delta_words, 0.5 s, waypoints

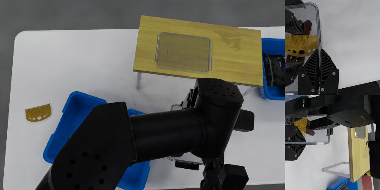R 229 741 111, 8 57 81, 99 5 -13, 4. L 176 763 143, 0 100 -1, -20 -1 -98, 63. Camera 869, 4 94 33, 100 -4 0

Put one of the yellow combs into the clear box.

R right 1 away 1 tipaway 0 close 4 L right 2 up 70 away 4 tipaway 1 ccw 1 open 1
